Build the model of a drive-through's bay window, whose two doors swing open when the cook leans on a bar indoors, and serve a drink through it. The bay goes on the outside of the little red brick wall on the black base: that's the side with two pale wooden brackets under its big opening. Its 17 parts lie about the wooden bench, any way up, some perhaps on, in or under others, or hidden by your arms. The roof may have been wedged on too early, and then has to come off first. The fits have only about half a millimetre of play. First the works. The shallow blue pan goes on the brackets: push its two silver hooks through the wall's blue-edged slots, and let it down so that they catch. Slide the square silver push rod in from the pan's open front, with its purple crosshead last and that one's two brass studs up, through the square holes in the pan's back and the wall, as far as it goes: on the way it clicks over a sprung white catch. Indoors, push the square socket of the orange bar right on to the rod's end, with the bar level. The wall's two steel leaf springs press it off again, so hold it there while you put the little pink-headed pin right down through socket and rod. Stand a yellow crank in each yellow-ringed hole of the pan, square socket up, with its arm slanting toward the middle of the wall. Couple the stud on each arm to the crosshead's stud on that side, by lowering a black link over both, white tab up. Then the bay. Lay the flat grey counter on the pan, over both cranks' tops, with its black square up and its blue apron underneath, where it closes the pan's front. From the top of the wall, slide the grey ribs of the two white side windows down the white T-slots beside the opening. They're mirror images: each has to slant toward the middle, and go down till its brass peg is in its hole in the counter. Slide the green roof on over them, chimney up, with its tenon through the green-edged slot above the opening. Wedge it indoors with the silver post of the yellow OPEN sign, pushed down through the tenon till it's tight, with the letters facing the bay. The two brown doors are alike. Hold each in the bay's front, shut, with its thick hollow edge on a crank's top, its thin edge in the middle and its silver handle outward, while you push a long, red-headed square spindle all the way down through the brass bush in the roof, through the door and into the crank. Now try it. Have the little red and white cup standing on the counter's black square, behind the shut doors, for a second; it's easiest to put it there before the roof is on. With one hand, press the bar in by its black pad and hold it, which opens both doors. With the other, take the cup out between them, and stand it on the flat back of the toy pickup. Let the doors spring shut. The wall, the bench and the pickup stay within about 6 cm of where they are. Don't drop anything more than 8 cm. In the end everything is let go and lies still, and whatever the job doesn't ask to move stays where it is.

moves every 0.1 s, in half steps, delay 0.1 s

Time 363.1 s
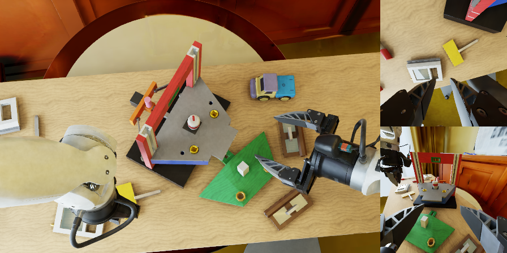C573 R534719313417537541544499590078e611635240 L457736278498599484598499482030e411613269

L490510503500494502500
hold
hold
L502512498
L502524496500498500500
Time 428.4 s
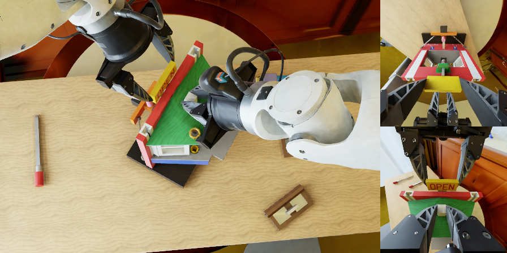C573 R499695322439571534549500587016e603609281 L488690328545586475548500588068e426602282

hold
L500504500
L500506500
L500508500
L500510500
L500514500
L500516500
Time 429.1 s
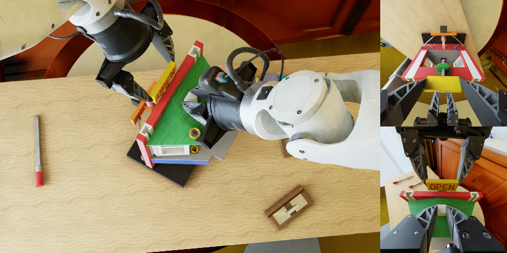C573 R499695322439571534549500587016e603609281 L488690328545586475549500587068e426602282

L500500500
L500500500
hold
hold
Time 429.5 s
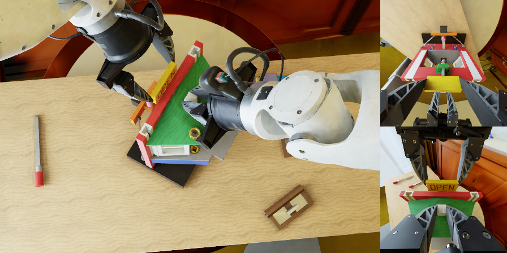C573 R499695322439571534549500587016e603609281 L488690328545586475548500588068e426602282

hold
R500500500
R502498498
R502498498500500500514 L500502500500502500514
R502498500500500500514 L500502500500502500512
R502498500500500500510 L498500500500500500510
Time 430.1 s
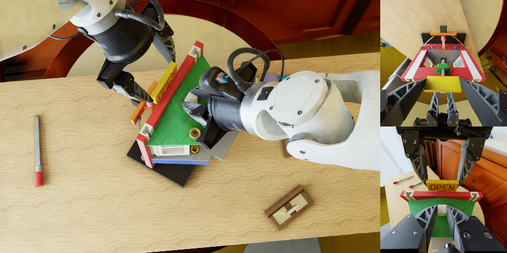C573 R499695322439571534549500587028e603609281 L488690328545586475549500587078e426602282

hold
hold
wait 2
R506494496 L496492502
R513486493 L492484503498498500500
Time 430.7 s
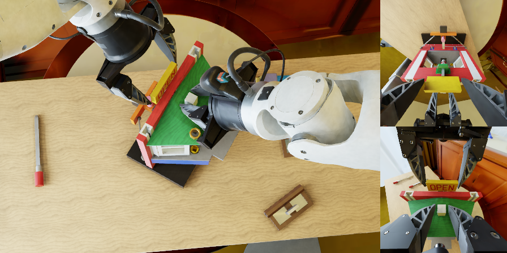C573 R499694322439571534549501587028e605609280 L488690328545586475549500587079e425602282

R527480490498502498500 L480486502492482493500
R537478487496506496500 L470492498487468489500
R561502489483520487500 L457514485477448484460
R579528492472532476500 L458528475472434480460
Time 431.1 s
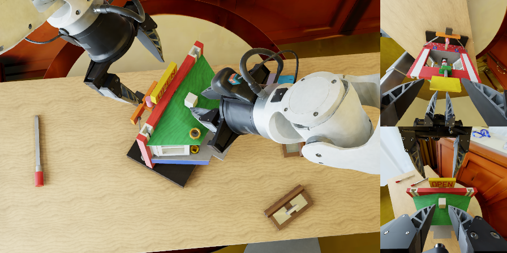C573 R507692318445577533555504583028e608607277 L483688328556580479528506596065e418604276

R586552501466540469490 L449540466468428477469
R584568503462544467490 L451538466466426475488
R580584506459546465495 L451540466466426477500
R574590506457546464500 L451540466466426477500
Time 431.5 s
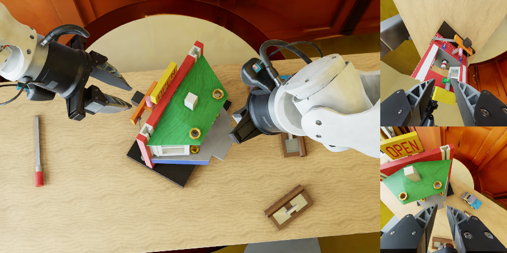C573 R526705318475595521581508559019e605608279 L472696323575566499476529593034e404610262

R571592510459544465500 L451540464466428477500
R569594510459544465500 L449542464466426477500
R561592517460544467500 L455538466466428473500
R555590520462540469500 L457538466464430471500
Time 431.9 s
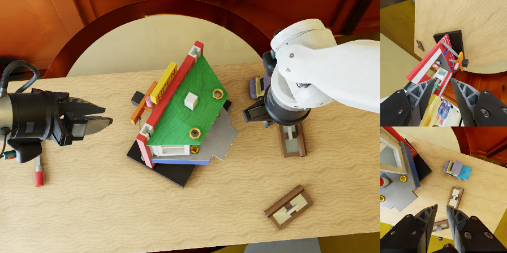C573 R542724321503600494596499526019e591616287 L461704317579555528441556559034e395615246

R541576517470530474500 L464532475463434465500
R529564514478524478500 L470528478463438457500
R508536505489512489500 L473526484466438453500
R498514498 L471528482464438453500
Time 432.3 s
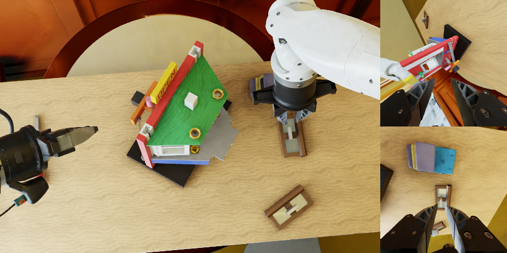C573 R550735324514596476599488509019e576623292 L454708314574541553446584511034e393619235

R496504496e489490509 L473526482464438453500e503528456
Re489488509 L473524482464440451500e505526456
R499496508 L475526482464440451500
R500498506 L475524484464440451500
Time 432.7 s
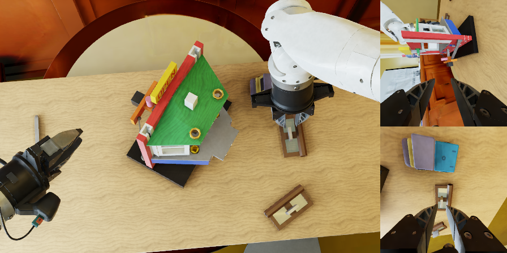C573 R549736324514596475599488510019e573623293 L448713312558534574484594469034e394624228

L479524484464440451500
L477524482464438451500
L476530476468440447500
L472538472474440446500
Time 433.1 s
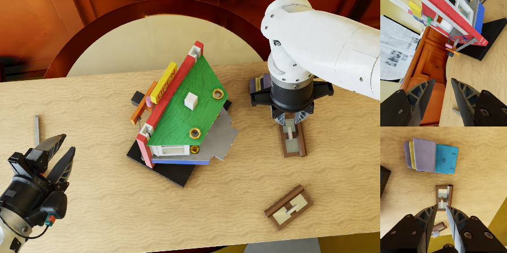C573 R549736324514596475599488510019e573622293 L442718309534537586538579451034e396627223

Re491490507 L465550463478438444500
Re489488509 L463556457480438442500
R500496506 L458564453482438442500e529538464
R498496506 L458562453484438443500e529536462
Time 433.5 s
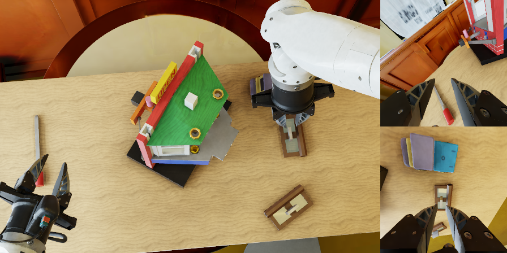C573 R549736323515596475599487510019e572621294 L435727303512540591580550467034e399632219

L458560453484442445500
L461556457484446449500
L466544467487456459500
L476534474491464467500
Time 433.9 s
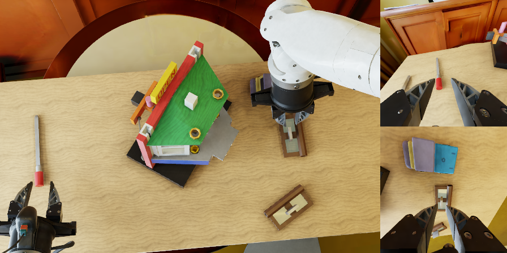C573 R549736324515596476599487510019e572621294 L426740293492551586600507505034e403637213

L485518487495480484500
Re494494506 L496506496
Re494494506
R500498504
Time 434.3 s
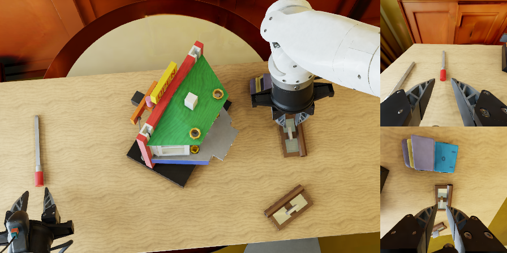C573 R549736323515596475599487510019e572620294 L424742292488553584599500513034e404638212

hold
hold
hold
R500508498 L499504508
R502518496 L499508516502500500500
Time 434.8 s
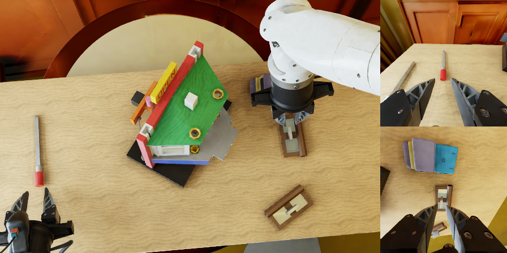C573 R549736324514596476599488510019e571621294 L424743292488553584599500514034e405639212

R503528490498500498500 L496510522
R503532486 L494510522
R501530484 L494508522
R505526486 L496508522
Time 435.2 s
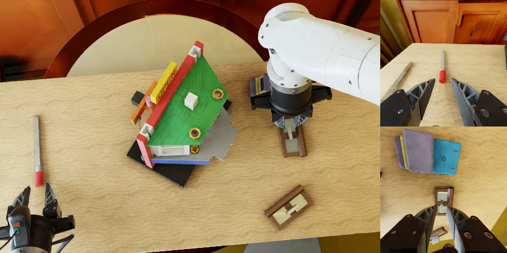C573 R550742323515596476599487509019e569624293 L424745295488553584599500513034e407641214

R505520490 L496510522
R503516490 L496510522
R501512492e486502503 L494508520
R502510494e486500503 L495506518
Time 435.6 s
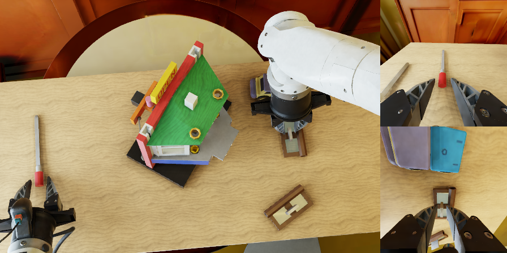C573 R551745321515596475599487509019e567626293 L423747299488552584599500513034e408643215

L497504510
L498500506
R500500500500500500482 L498500504500500500466
R500500500500500500482 L498500504500500500466
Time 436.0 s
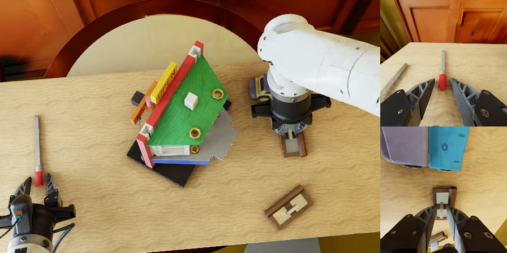C573 R551746321515596475599487510007e566626293 L423748300489552584599500513019e409644216

R500500500500500500494 L498500502500500500481
L500498502500500500485
L500498502500500500485
L500498502500500500485
R498492498 L498492502
R498486498 L498484502
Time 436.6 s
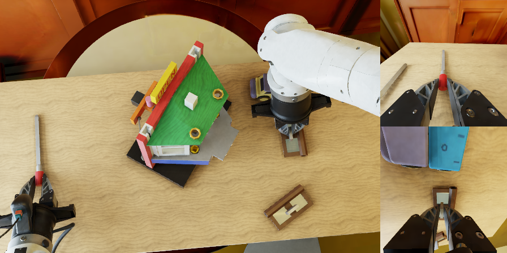C573 R550745321515596475599487510006e566625293 L423747300489552584599500513016e409643216

R502474502 L498476502
R504468504 L500470500
R504468506 L500472500
R504472504 L502474500
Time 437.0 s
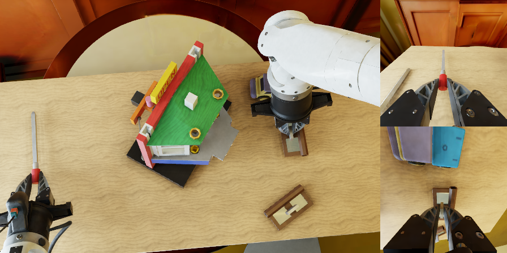C573 R550740321515596475599487510006e569622294 L423742300488552584599500514016e405640215

R502484504 L502486500
R502494504e498490506 L500496500
hold
R500496504
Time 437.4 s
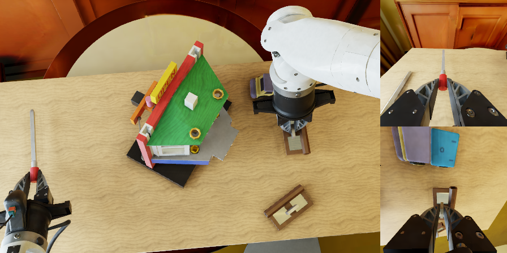C573 R551738321515596475599487510006e571619295 L423740300489552584599500513016e404638215

R500498504
hold
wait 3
R486484495513490511496 L516470499505518508490
R473468492526482522496 L532438499513538517490
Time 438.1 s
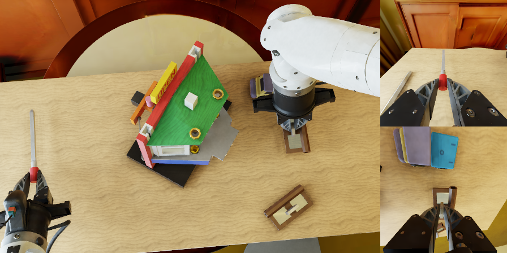C573 R549738321513597480599489512006e575616294 L424738301492550586600503508016e402636215

R467448489536476533496 L545414494516552523490
R464440493543472538496 L553400492520558528490
R459434485545470540496 L557392494522564528490
R459432483545470540496 L559390495522566528490
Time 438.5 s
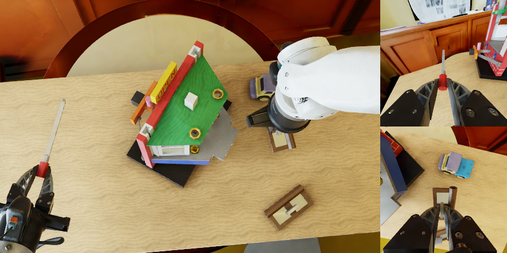C573 R540729320492599507595505531006e590607291 L434721299517540590594521473016e395626214

R461440483547470542496 L558388499522564532490
R465446485547470542496 L564390499523564534490
R475464482547472538496 L576394504525564538490
R481476484549474538496 L584400509527562544490
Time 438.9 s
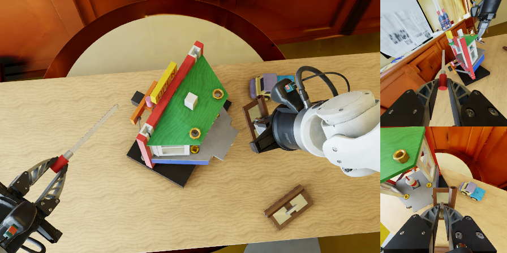C573 R529715319454580539578516561006e606604280 L449697297554537576556552436016e388608213

R486488477547472536496 L593400513529562544490
R490494479547472534496 L593400513529562544490
R487498481545472534496 L589408521532560547490
R484500479543472534496 L586416529536558551490
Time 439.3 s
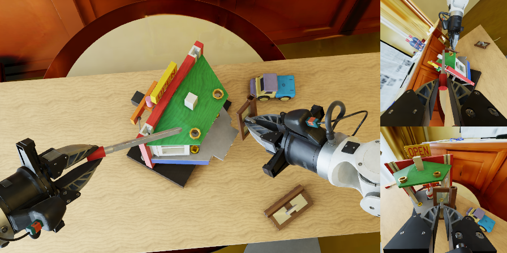C573 R525710317426545550559508580006e607611276 L468680298570547554500576435016e386602215

R477510486532478525496 L581432541540554553490
R472520496519486514496e474558494 L578438548544552554490
R468516503509494507496e485544489 L576446552542552555490
R478520502 L578448554542552555490e536594579
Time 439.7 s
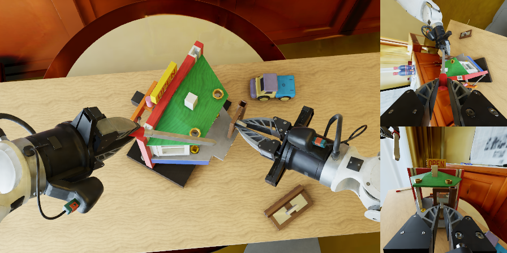C573 R520712317416526547549499587006e603620276 L482671306565564541445577467016e389610224

R488512499 L578450556540552555490e552594604
R494502502 L578456554534552555490
L576458558534552557490
Re512508481 L576460558533552559490
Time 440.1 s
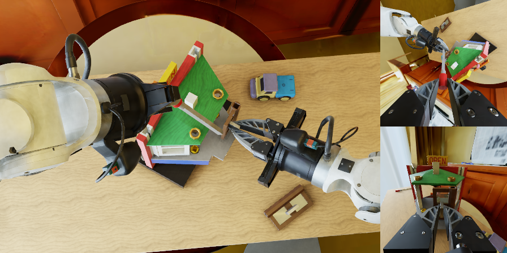C573 R518713316416527547548500587006e602623275 L496664317548580537412547512016e401622247

Re514510479 L574466554531552559490
R508504499 L572470554530550557490
R506504496 L553490538523536540490
L534508525514524525490
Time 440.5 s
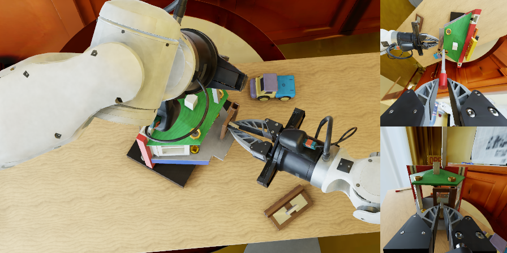C573 R518713316416526547549500587006e603624273 L508659326530586541411510545016e416621269

L513524509505510514490e512462527
Re509506485 L506524504502502504490e497462518
Re509506485 L496514504
R506504496 L498506502
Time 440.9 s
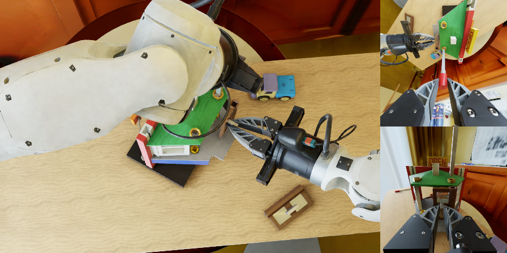C573 R518713317416526547549500587006e604624272 L511664328525587542414500551016e420616274

R502502496
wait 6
R500502502
R500506502
R498508502
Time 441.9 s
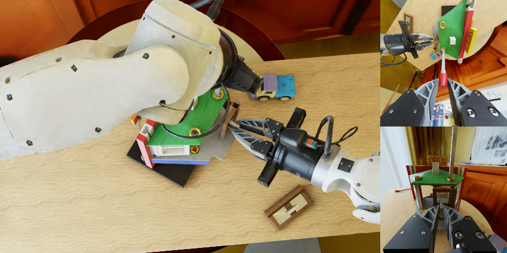C573 R518713317416526547549500587006e604625271 L511664328525587542414500551016e420616274

R494508500
R492506501498502500496
R492504503e501512488
R490502505e501512488
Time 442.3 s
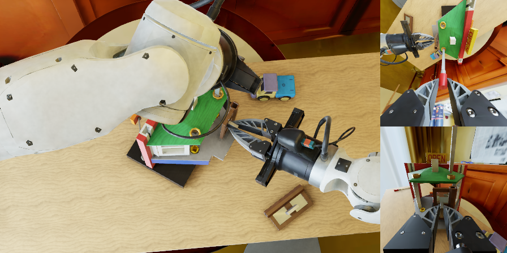C573 R517714318416527548550500587006e603626271 L511664328525587542414500551016e420616274

R494506500
R494506500
R490500505
R494500504
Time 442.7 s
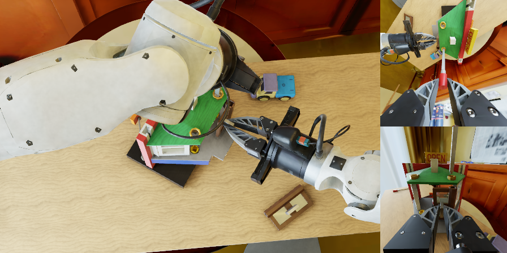C573 R515715318416527548550500587006e603627270 L511664328525587542414500551016e420616274

R494498504
R494496506
R491494507e503506490
R491494507e503508490
